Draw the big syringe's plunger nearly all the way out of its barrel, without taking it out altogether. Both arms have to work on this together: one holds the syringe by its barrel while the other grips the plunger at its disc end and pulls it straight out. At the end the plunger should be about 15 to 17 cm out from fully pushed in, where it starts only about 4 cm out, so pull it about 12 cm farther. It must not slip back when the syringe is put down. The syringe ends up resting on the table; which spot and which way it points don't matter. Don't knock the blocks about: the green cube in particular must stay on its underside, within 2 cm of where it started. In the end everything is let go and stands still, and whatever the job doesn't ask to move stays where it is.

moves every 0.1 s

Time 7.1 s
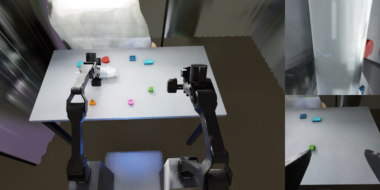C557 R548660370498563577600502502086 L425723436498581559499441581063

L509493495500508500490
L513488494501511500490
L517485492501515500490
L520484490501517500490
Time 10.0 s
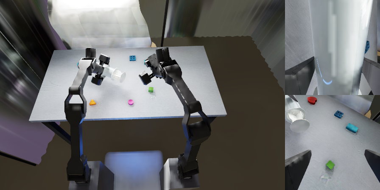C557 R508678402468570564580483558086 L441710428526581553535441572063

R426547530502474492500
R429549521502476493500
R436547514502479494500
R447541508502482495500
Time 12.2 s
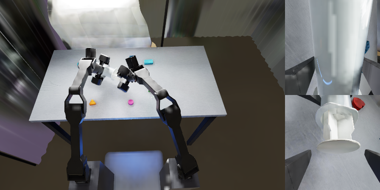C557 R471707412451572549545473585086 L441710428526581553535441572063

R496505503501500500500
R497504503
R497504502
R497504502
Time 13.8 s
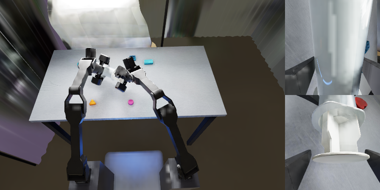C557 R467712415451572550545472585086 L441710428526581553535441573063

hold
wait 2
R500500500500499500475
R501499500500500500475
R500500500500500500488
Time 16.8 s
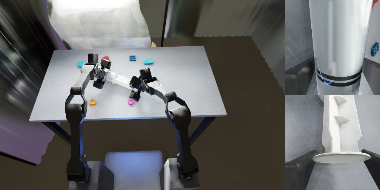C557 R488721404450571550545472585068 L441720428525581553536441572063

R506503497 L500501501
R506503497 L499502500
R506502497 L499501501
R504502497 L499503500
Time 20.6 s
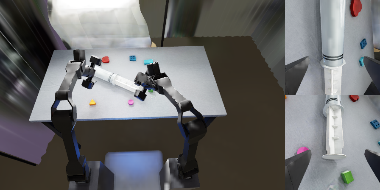C557 R496697392450571550545472585086 L432699414525580555536440571086

L502503499
hold
hold
hold
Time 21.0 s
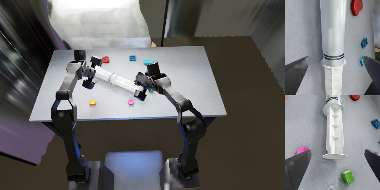C557 R496698392450571550545472585086 L433700414525580554536440571086

hold
hold
hold
hold
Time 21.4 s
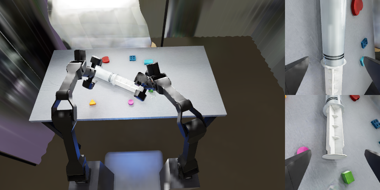C557 R496698392450571550545472585086 L433700414525580554536440572086

hold
hold
hold
hold
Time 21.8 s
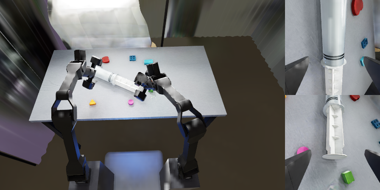C557 R496698392450571550545472585086 L433700414525580554536440572086

hold
hold
hold
hold
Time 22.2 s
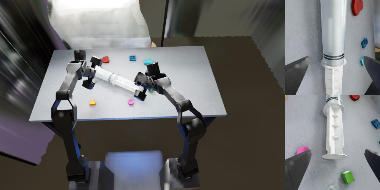C557 R496698392450571550545472585086 L433700414525580554536440572086

done
